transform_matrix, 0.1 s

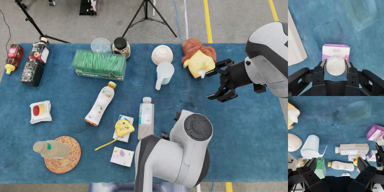R 528 -259 231, 1 57 -82, -100 2 0, 85. L 329 -160 88, 1 1 -100, -29 -96 -1, 36. Camera 223 -39 846, 37 2 -93, 8 -100 1
right matrix: -0.015 -1.000 0.009 0.528 -0.820 0.017 0.572 -0.259 -0.572 0.001 -0.820 0.231; gripper: 0.085
left matrix: 0.956 -0.294 0.009 0.329 -0.294 -0.956 0.009 -0.160 0.006 -0.011 -1.000 0.088; gripper: 0.036

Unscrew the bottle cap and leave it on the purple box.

right matrix: -0.012 -1.000 0.009 0.527 -0.822 0.015 0.570 -0.257 -0.570 0.000 -0.822 0.232
left matrix: 0.961 -0.277 -0.010 0.329 -0.277 -0.961 0.000 -0.159 -0.010 0.003 -1.000 0.068; gripper: 0.000
